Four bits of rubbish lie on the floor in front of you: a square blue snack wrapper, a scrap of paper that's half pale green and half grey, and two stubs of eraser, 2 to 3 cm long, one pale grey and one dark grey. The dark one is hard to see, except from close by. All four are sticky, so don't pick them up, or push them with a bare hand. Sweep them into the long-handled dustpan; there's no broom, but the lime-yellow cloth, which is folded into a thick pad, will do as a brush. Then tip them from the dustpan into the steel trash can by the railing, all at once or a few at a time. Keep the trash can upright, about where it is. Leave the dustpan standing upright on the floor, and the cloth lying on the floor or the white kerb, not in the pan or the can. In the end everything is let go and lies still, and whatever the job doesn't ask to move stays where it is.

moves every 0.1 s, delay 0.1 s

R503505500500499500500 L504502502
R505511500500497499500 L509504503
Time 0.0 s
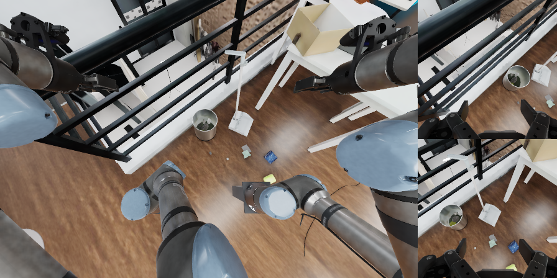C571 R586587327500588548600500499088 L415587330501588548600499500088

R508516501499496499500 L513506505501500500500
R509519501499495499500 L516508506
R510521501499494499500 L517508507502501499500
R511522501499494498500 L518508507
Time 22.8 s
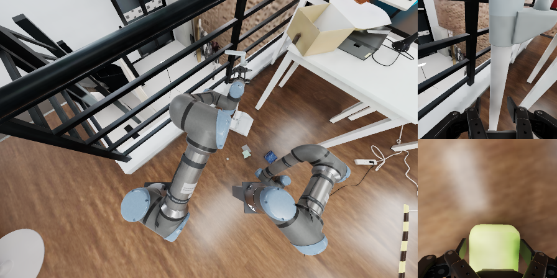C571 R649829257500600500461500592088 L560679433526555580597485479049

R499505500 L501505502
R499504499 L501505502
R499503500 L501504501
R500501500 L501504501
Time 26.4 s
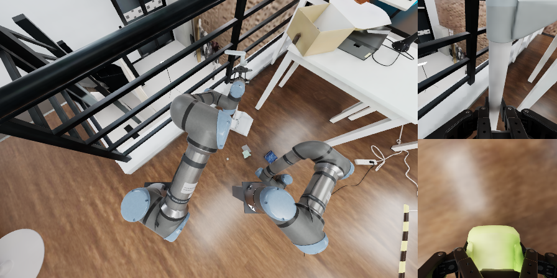C571 R647821259499600500467500594072 L560679433525556579597486479021

R491485516500515499490 L500489500501502500490
R490487517500516499490 L500489499501503500490
R489488518500516499490 L499489499500504500490
R490490517500515500490 L499489499500504500490
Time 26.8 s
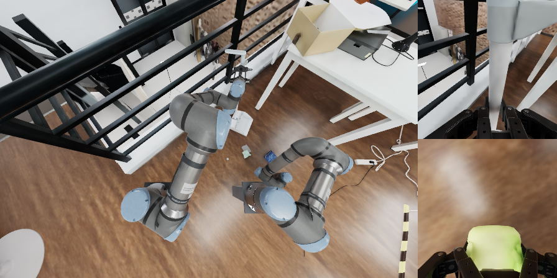C571 R644818262500600500479500598072 L560678433526556579597486478021

R489491518500515500490 L499490498500505500490
R488492519500516500490 L499492498501506500490
R487492520500516500490 L499493497501507500490
R488493519500516500490 L499494497501506500490
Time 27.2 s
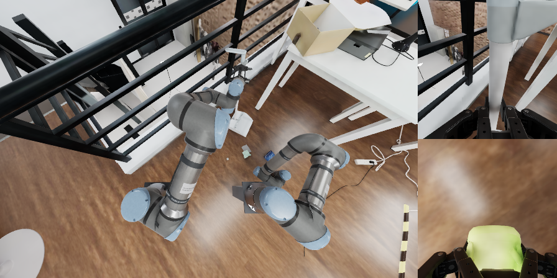C571 R641815267500600500493500600072 L560677432530556577595486474021

R488493519500516500490 L499494497501507499490
R487494520501516500490 L499494496501508499490
R487494520501516500490 L499494496501509499490
R487495519501515500490 L499494496501509500490
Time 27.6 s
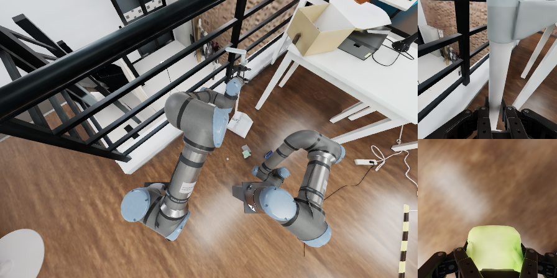C571 R638814270499600500505500600072 L560677432534556576594486469021

R487495519500516500490 L499494496501509500490
R487496520500516500490 L499494496501510500490
R486496520500517500490 L499494495501511500490
R487496519500515500490 L499494495501510500490
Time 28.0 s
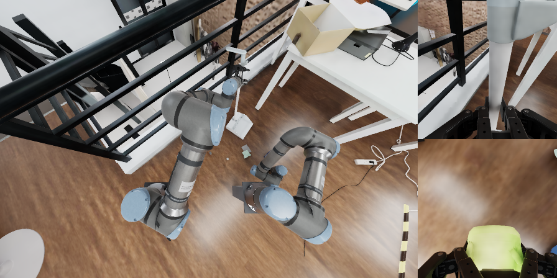C571 R635813275499600500518500598072 L560676430539556573591486462021

R487496519500516499490 L499494495501510500490
R487496520500516499490 L499494495501510499490
R486496520500516499490 L499494495500511499490
R487497519500515500490 L499494495500510499490
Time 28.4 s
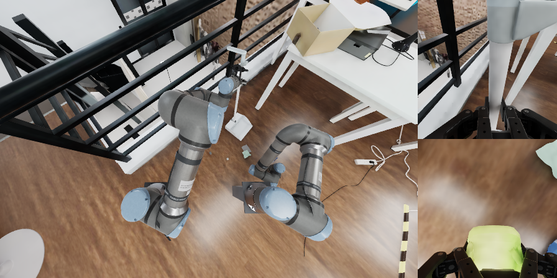C571 R632813279500600500533500594072 L560676429546556569587486453021

R487497519500515500490 L499494495500511500490
R486497520500516500490 L498495495501510500490
R486497520500517500490 L498495495501511500490
R486497519500516500490 L498495495501510500490
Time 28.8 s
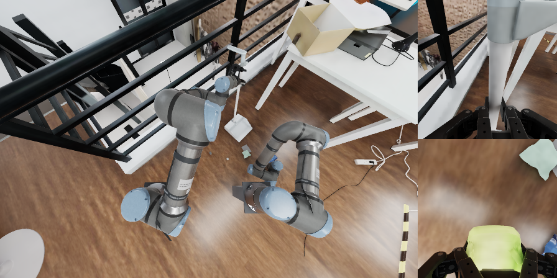C571 R628812284500600500545500589072 L559676428552556564583486446021

R486497519500516500490 L499495495501510500490
R486496519500516500490 L499495495501509500490
R486496520500516500490 L499495495500509500490
R487496519500515500490 L499495496500508500490
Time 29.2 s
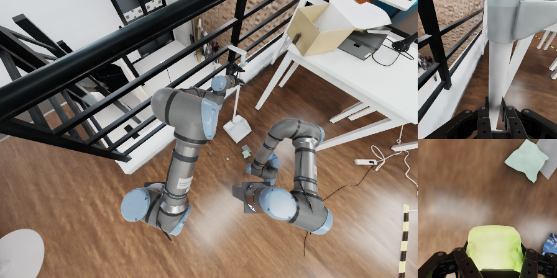C571 R625812288500600500557500582072 L559676426557556560578486439021

R486497519500515500490 L499495496500507499490
R486497519500516500490 L499495497501507499490
R486497519500516500490 L499495497501506499490
R486497519500515500490 L499496497501506500490
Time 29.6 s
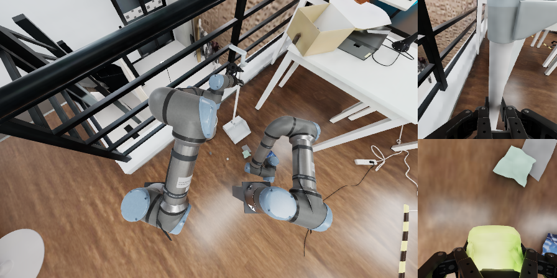C571 R622811292500600500567500574072 L559675425561556556574485434021

R487497518500515500490 L499496498501505500490
R488497517500513500490 L499496498500504500490
R489497516500512500490 L499495499
R490497515500511500490 L499495499
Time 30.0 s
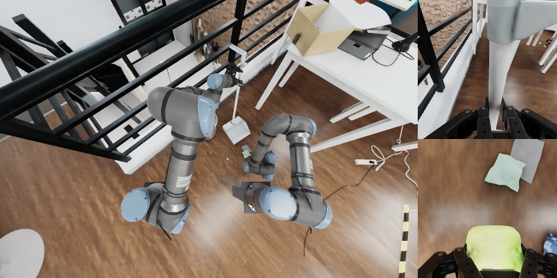C571 R619811296500600500574500567072 L559675425563556554572485432021

R491497514500510500490 L499495500
R492497513501509500490 L500496500501502500490
R494497511501508500490 L500497500
R494498510501507500490
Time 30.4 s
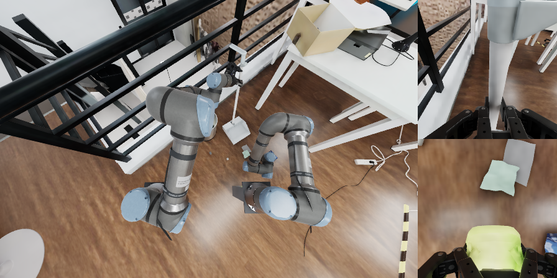C571 R617810298500600500580500560072 L559674424564556553571485431021

R495498510500506500490
R495498510500506500490
R496498509500505500490
R496498508500505500490
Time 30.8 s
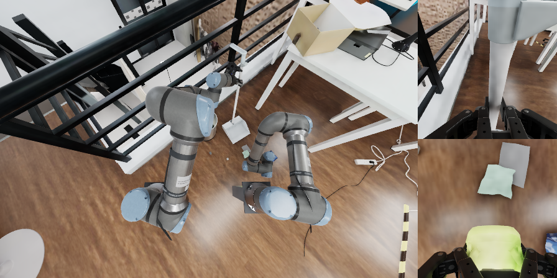C571 R616810300500600500583500556072 L559674424564555553570486430021

R496498508500505500490
R496498507500504500490
R497498507500504500490
R497498506500503500490
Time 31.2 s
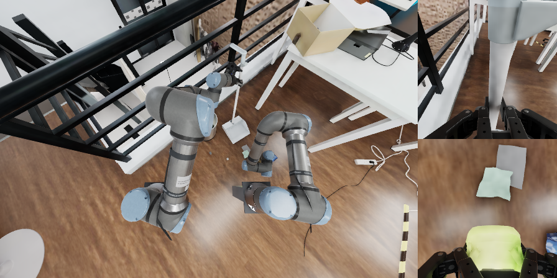C571 R615810302500600500585500552072 L559674424564555553570486430021

R497498506501503500490
R497498506501503500490
R497498506501503500490
R497498506500503500490
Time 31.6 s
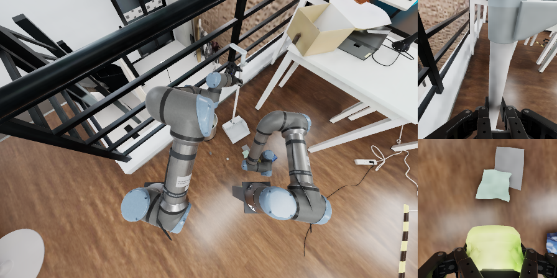C571 R614810303500600500587500550072 L559674425564555553570486430021

R497498506
R497498506500503500490
R497498506
R498499506500503500490
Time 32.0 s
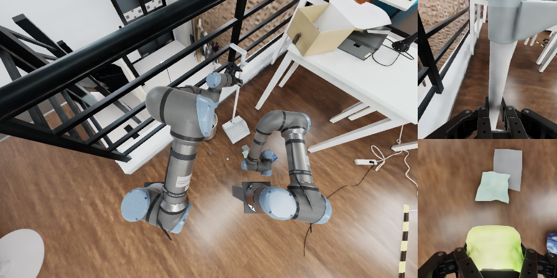C571 R614809303500600500588500548072 L559674424564555553570486430021

R498499505
R499499504
R499499504
R499499503
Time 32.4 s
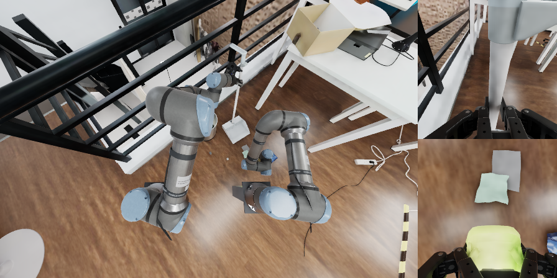C571 R613809304500600500589501546071 L559674424564555553570486430021

R499499503
R499499502
hold
hold
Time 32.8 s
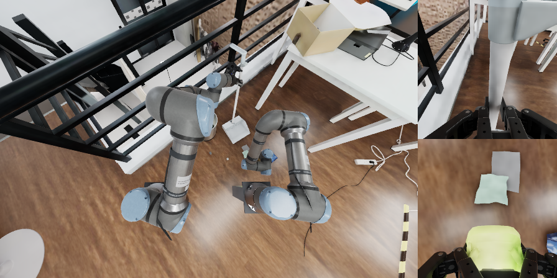C571 R613809305500600500589500546071 L559674424564555553570486430021

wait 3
R501506500 L503501498
R502512501500501500490 L505502496
R503518502 L508503494
R503522501500502500490 L510504493
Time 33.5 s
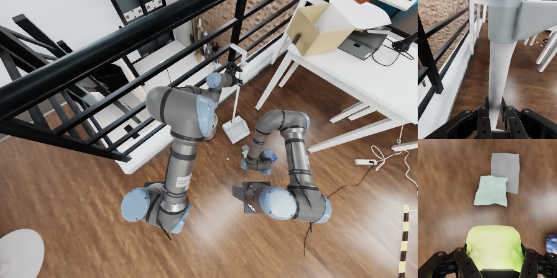C571 R613810305500600500589500546071 L559674424564555553570486430021

R503524501 L511506492
R503525500500503500490 L511506491499500501490
R503526500500503500490 L512507491
R503524500 L510506492
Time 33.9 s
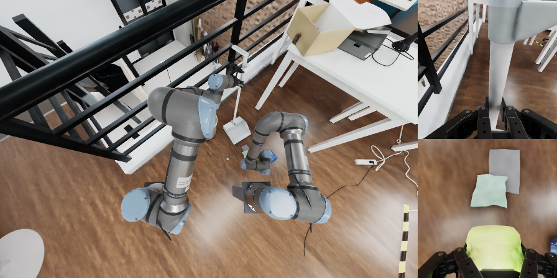C571 R614815306500600500590500544071 L562675422564555553570486430021

R502523501 L507506494
R500522501 L504506497
R499521501 L502505499
R499520501 L500505501
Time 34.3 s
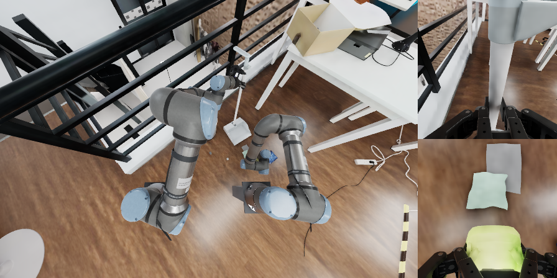C571 R614821307500600501590500543071 L564676421564556552570486430021

R498518501 L500504501
R498517501 L499503502
R498515501 L499502502
R498514501 L499502502
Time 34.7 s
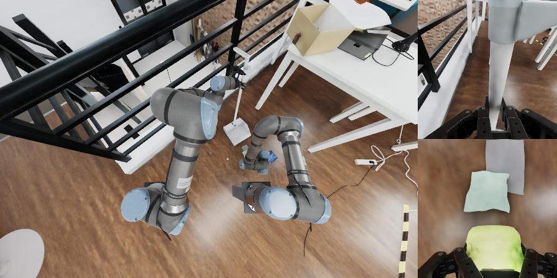C571 R614824308500600501590500543071 L564677421564556552570486430021

R499513501 L499502502
R499512500 L499502502
R499511500 L499501502
R499510500 L499501502
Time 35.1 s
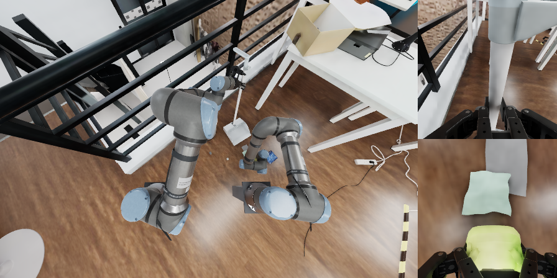C571 R614827308500600501590500543071 L563678421564556552570486430021

R499509500 L499501502
R499508499
R499507499
R499505498 L499501501
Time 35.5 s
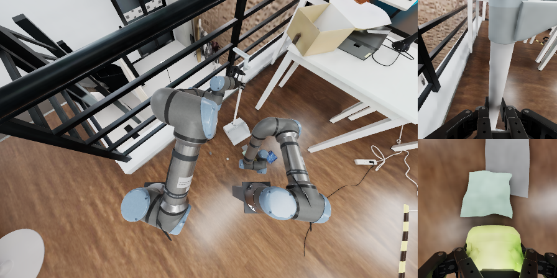C571 R614829309500600501590500543071 L563678422564556552570486430021

R499504498 L499501502
R500503498 L498501502
R500502498 L498502503
R500502498 L498502503
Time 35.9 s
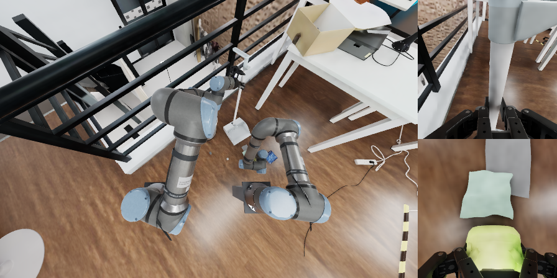C571 R613830309500600501590500543071 L563678422564556553570486430021

R500502498 L498502503
R500501498 L498502503
L498502503
L498502503
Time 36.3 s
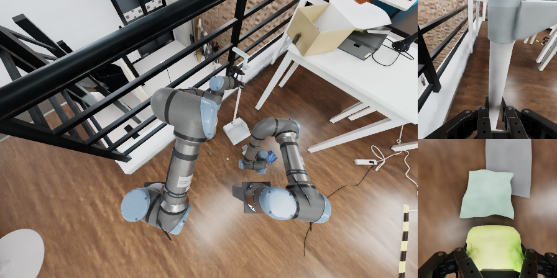C571 R613830309500600501590500543071 L562679423564556553570486430021

L498502503
L498503503
L498502502
L499502501
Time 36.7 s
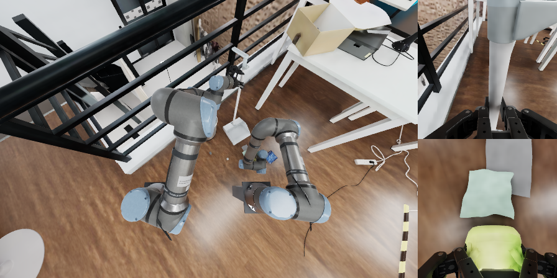C571 R613830309500600500590500543071 L562679424564556553570486430021

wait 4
R500499499
R497499505
R495499510
R493499514
R492499519500499500490
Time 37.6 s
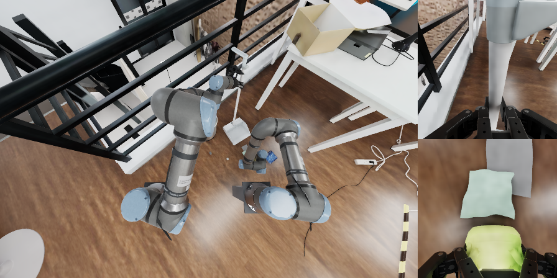C571 R613830309500600500591500543072 L562679424564556553570486430021

R493498524500497500490
R493498526500496500490
R493498527500494500490
R493498527501494500490
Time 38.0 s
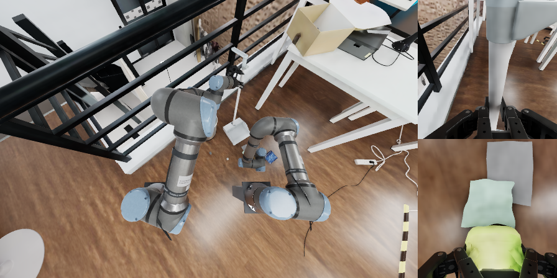C571 R611830313500600500590500544072 L562679424564556553570486430021

R493499528501493500490
R493499528501493500490
R494499525501494500490
R492498524500495500490
